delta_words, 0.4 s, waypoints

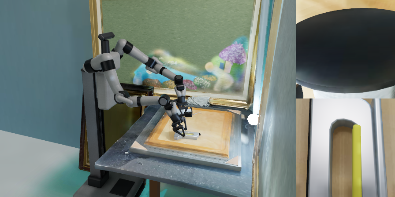R 230 768 1486, 54 83 -15, -25 0 -97, 89. L 252 761 1780, 9 100 0, -8 1 100, 79. Camera 847, 0 34 94, 100 0 0

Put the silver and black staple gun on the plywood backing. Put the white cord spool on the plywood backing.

R left 50 up 45 ccw 2 tipleft 1 open 1 L left 4 up 72 away 11 tipright 1 open 1
